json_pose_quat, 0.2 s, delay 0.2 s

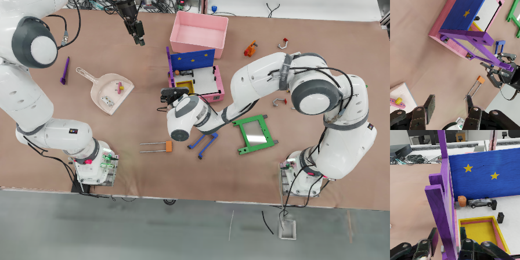R 310 136 167, 83 18 -53, 17 -98 -7, 32. L 468 295 314, -50 -23 -83, -56 -64 52, 44. Camera -207 10 1090, 32 1 -95, 5 -100 1
{"right": {"position": [0.310, 0.136, 0.167], "rotation": [0.071, -0.872, -0.059, -0.481], "gripper": 0.032}, "left": {"position": [0.468, 0.295, 0.314], "rotation": [0.213, 0.885, -0.364, -0.197], "gripper": 0.044}}

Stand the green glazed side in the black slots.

{"right": {"position": [0.294, 0.132, 0.176], "rotation": [0.069, -0.872, -0.065, -0.480]}, "left": {"gripper": 0.045}}
